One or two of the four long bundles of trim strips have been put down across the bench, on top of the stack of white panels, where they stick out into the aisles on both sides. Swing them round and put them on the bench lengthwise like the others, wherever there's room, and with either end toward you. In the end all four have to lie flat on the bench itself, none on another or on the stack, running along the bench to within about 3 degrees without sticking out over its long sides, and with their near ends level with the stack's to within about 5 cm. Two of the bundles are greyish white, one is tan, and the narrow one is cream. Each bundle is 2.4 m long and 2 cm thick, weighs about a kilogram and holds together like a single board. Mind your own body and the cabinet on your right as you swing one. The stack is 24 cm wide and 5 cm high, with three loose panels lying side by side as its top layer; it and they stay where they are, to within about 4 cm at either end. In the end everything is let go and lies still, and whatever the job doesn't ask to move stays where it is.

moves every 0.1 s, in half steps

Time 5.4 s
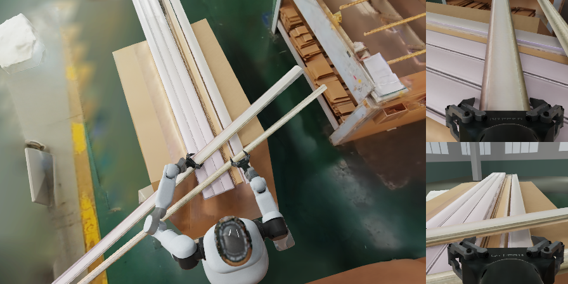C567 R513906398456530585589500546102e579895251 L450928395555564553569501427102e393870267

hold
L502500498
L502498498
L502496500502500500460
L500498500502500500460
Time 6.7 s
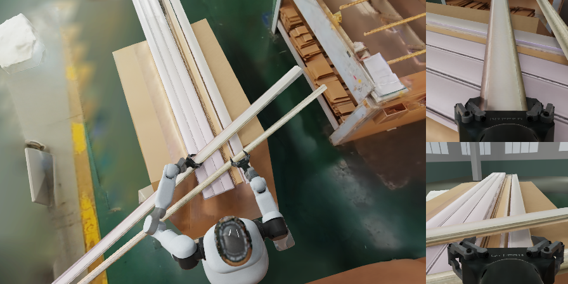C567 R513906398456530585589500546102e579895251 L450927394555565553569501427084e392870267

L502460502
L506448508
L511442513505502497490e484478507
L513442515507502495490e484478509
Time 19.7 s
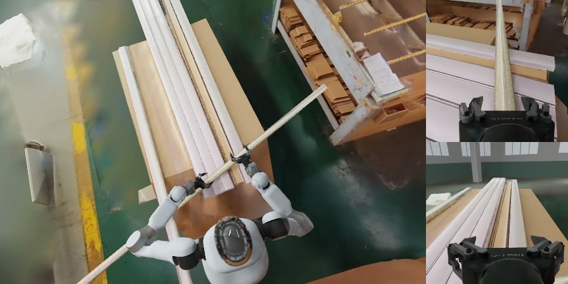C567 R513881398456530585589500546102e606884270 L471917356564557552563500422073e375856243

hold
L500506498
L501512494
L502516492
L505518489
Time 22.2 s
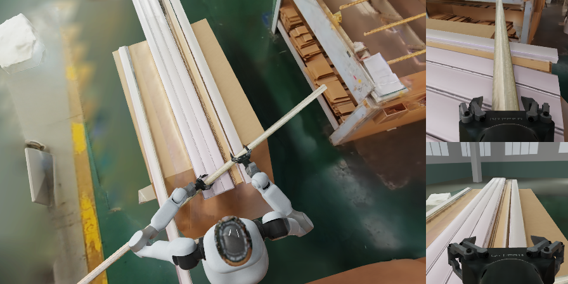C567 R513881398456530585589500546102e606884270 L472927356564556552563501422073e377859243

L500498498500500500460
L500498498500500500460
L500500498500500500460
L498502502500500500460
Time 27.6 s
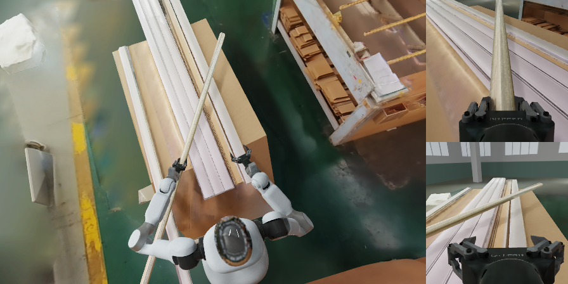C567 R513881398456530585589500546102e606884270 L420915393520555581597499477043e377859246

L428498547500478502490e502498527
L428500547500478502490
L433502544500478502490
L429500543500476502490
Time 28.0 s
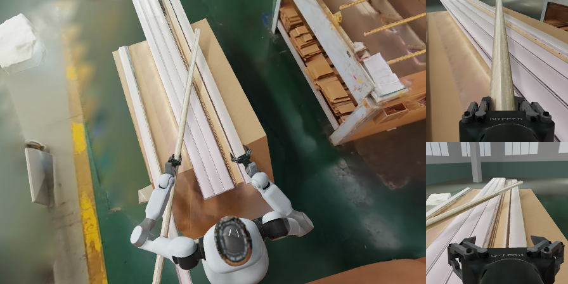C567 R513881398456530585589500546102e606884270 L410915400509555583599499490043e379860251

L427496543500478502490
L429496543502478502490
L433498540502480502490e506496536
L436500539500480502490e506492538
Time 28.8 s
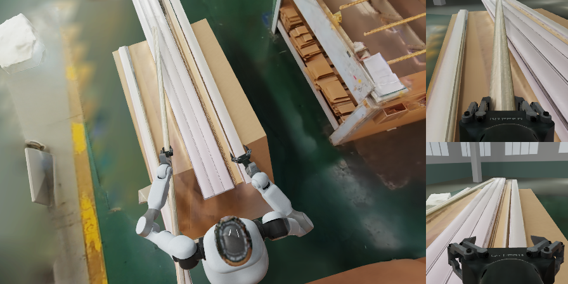C567 R513881398456530585589500546102e606884270 L387915417485555582598500518043e385863265

L446496529500484502490e507488534
L449496525500486502490e505486532
L454498522499488504490
L461500520500490502490
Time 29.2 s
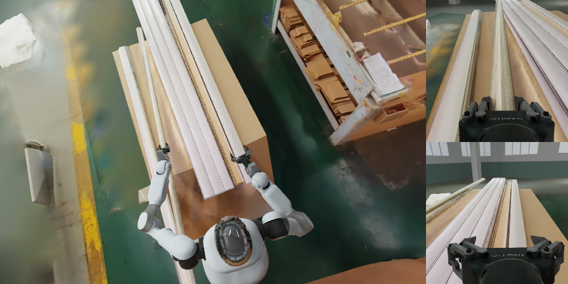C567 R513881398456530585589500546102e606884270 L380915422478555581596499527043e387862271

L465504517500490502490
L466506515500492502490
L470516514499492504490
L473524510499494504490
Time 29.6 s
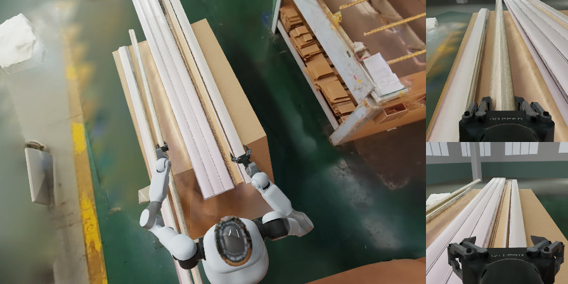C567 R513881398456530585589500546102e606884270 L376917424474555579595499531043e389862275

L480540506e509500514
L483548502
L486554499
L488554497
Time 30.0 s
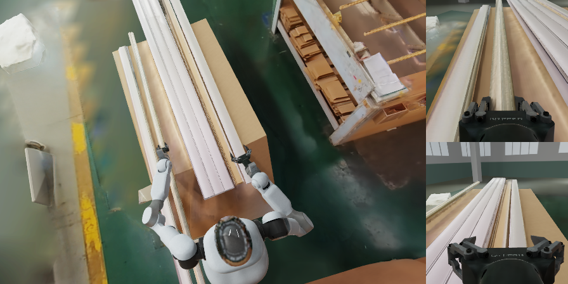C567 R513881398456530585589500546102e606884270 L375926426473555579595499532043e392863278

L489556495
L489560493
L489554493496498501490
L487544493
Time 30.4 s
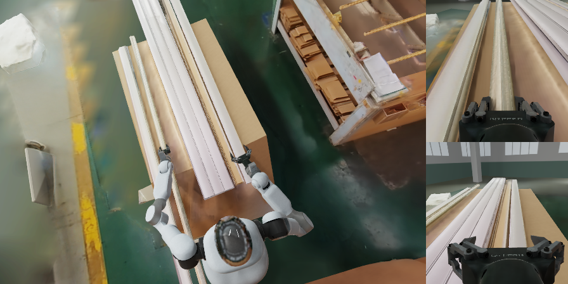C567 R513881398456530585589500546102e606884270 L375936426473555579595499533043e396865280

L487528495
L488518497
L492508498
L493504496
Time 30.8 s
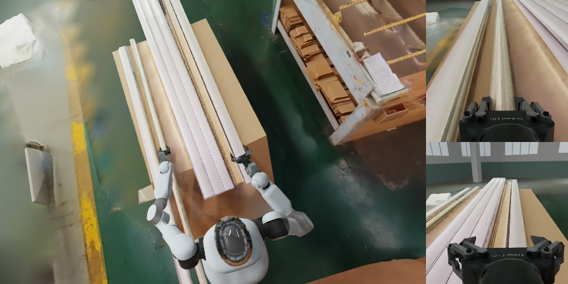C567 R513881398456530585589500546102e606884270 L374940426473556578594499533043e398866281

L493502496
L493502496
L493502496
L493502496
L492502498
L494500499
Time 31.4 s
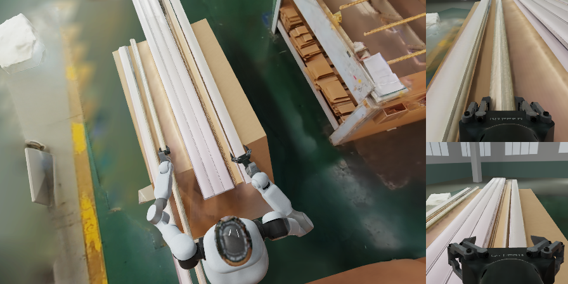C567 R513881398456530585589500546102e606884270 L374940426473556578594500533043e397866281

hold
hold
hold
L498500500500500502531
L498500500500500500531
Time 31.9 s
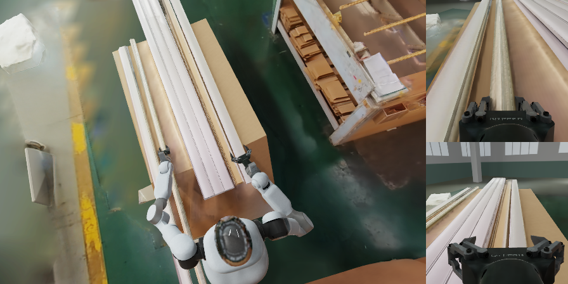C567 R513881398456530585589500546102e606884270 L373939426472555579594500533053e397866281

L500502500500500500528
L505512495498500500511
L506512493
L505510495
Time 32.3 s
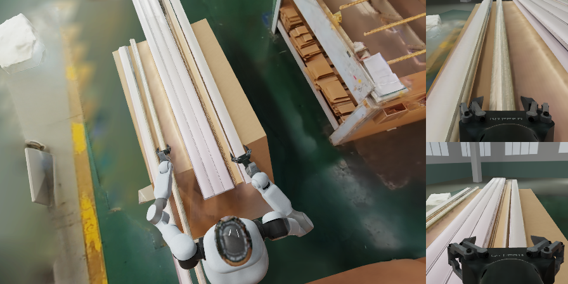C567 R513881398456530585589500546102e606884270 L373939426472555579594500533072e397866281

L503508497
hold
L502494498
L502484500
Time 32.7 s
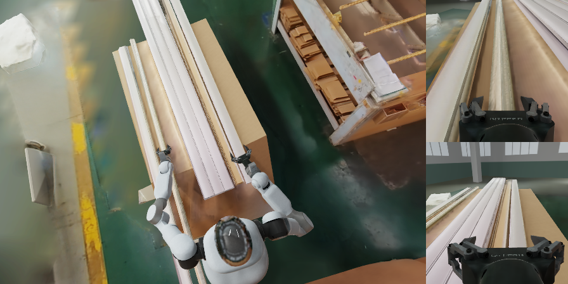C567 R513881398456530585589500546102e606884270 L373939425472556578594501533072e397866280

L502478490
L504476480
L516472454
L529466435498502498500
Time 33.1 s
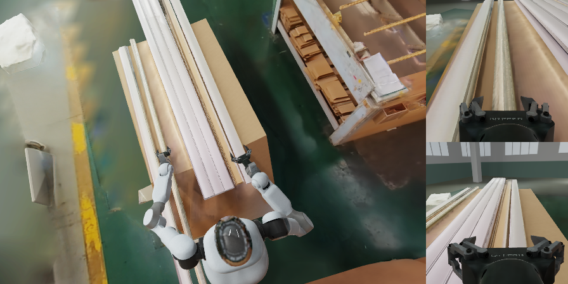C567 R513881398456530585589500546102e606884270 L374935418471556577594501534072e392866272

L544466405
L556466390498502498500
L567484378
L566486380498504498500e477502392
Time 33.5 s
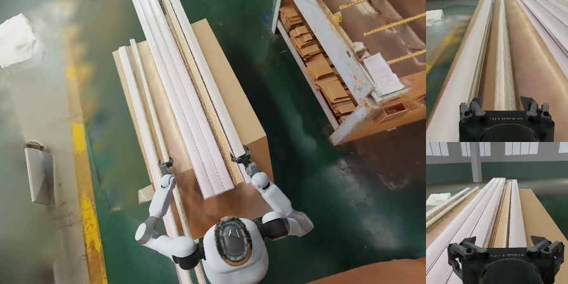C567 R513881398456530585589500546102e606884270 L382932395472559576594501534072e383865252

L561492376e481498393
L556490377498502498500
L556488377497502497500
L556490377
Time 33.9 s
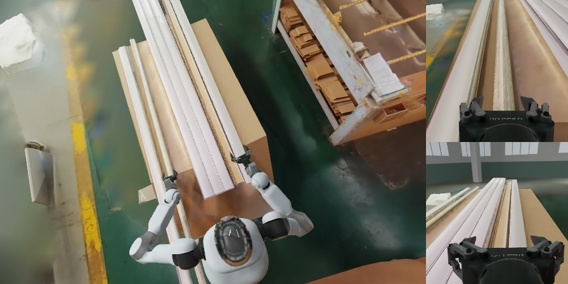C567 R513881398456530585589500546102e606884270 L392931369472561574594501534072e378861232

L557492375498502498500
L557496373497502497500
L555492375497502497500e486450427
L555494375497502497500e488446434
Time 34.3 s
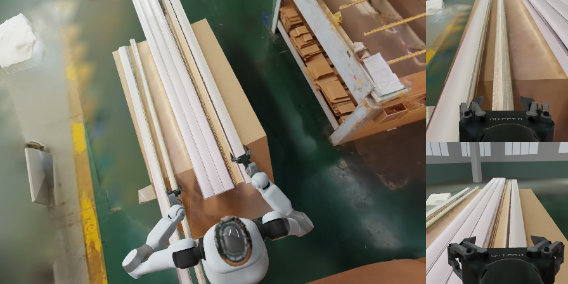C567 R513881398456530585589500546102e606884270 L401931343473563573594501534072e374850218

L555494373497502497500
L553494375497502497500
L556498371
L554500371495502497500
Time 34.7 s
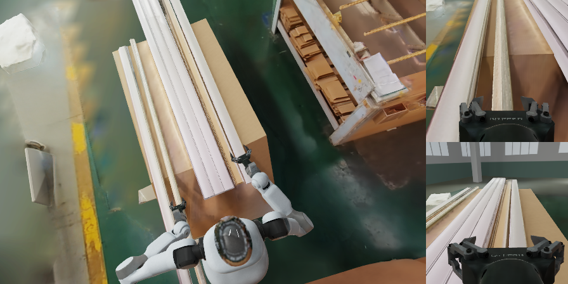C567 R513881398456530585589500546102e606884270 L411931317474565572594500534072e371838210

L554502369493502496500
L552498370e497460479
L552502368495500497500e501472478
L550504368493500496500
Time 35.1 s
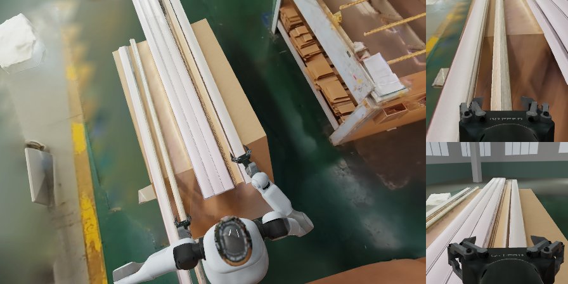C567 R513881398456530585589500546102e606884270 L419931295475567570594500533072e370830206

L550502370494500499500
L548504367494500499500
L542506386493498496500
L529506406494500499500
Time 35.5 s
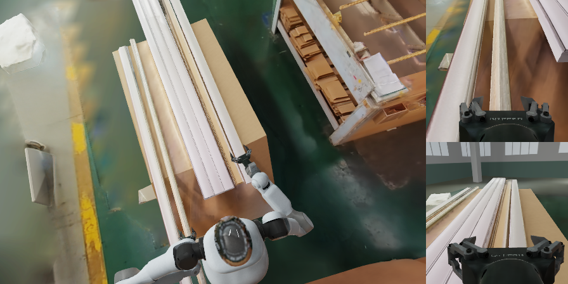C567 R513881398456530585589500546102e606884270 L429930268476569568594500533072e372829201

L519502443
L511504459
L504500484
L502500492e505494489
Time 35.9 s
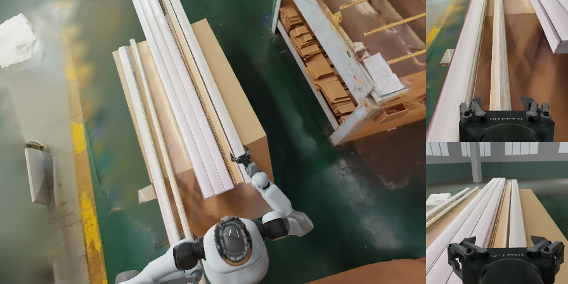C567 R513881398456530585589500546102e606884270 L432931261476570567594501533072e373829199

Le504494491
hold
L499500504
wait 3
L497508503498500498500
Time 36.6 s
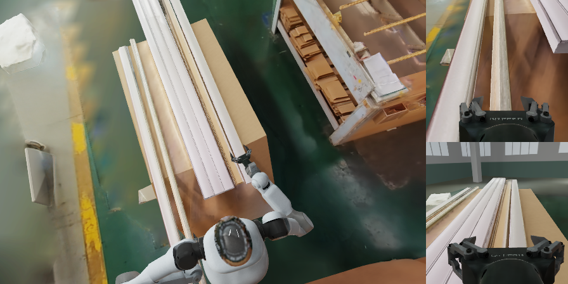C567 R513881398456530585589500546102e606884270 L432931261476570567594500533072e374829198

L495518505
L493532505
L495544503
L494546501
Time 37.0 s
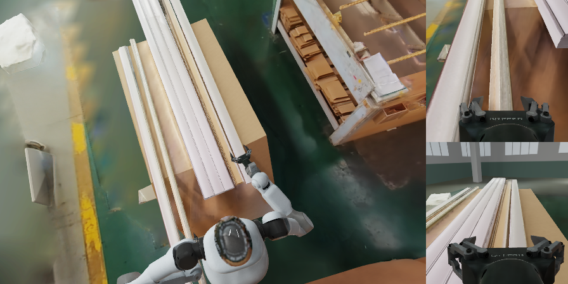C567 R513881398456530585589500546102e606884270 L431938262477571567594499533072e375831196

L494542501
L496528499e515514479
L496516499e512506482
L497508495498500502460
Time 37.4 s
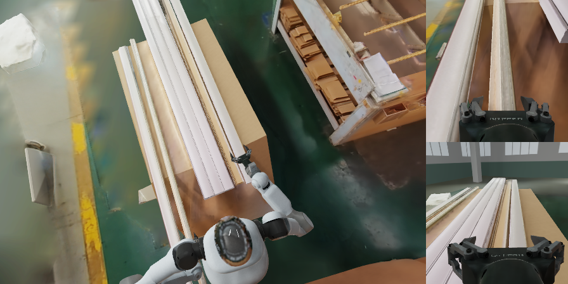C567 R513881398456530585589500546102e606884270 L431943262477570567595500533067e377834193

L498504498498500500460
L498502498500498500460
L498500500500498500460
L498500498500500500460
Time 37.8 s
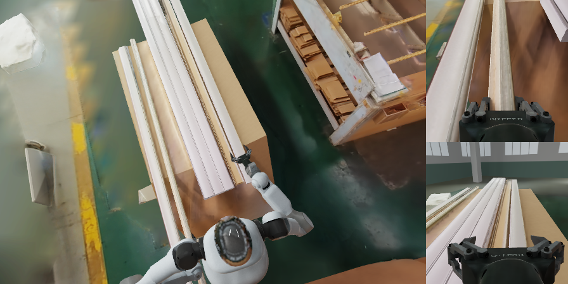C567 R513881398456530585589500546102e606884270 L431943262477571567594500533042e378834193

L498500498500500500460
L498500500500500500460
L500490500
L500480500
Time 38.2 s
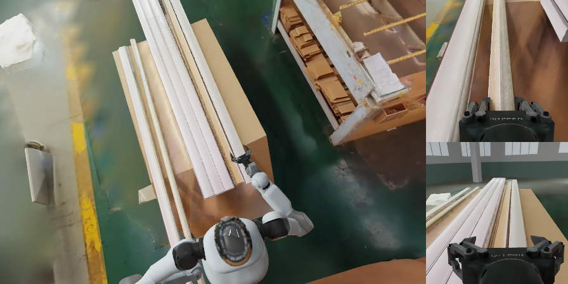C567 R513881398456530585589500546102e606884270 L430942262477571567595500533042e377833194

L501474504
L499474512
L496470528
L493464541
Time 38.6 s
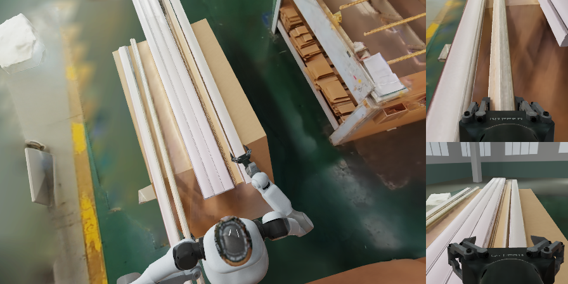C567 R513881398456530585589500546102e606884270 L430938264477572566595501533042e375830196

L489470559
L486478573
L480486590
L478488600e501512506
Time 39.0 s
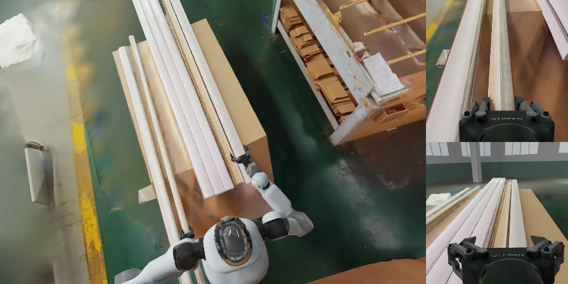C567 R513881398456530585589500546102e606884270 L426936277477572565594501533042e373830200

L473488611e503520505
L472488615
L469486618
L469488618506498501490
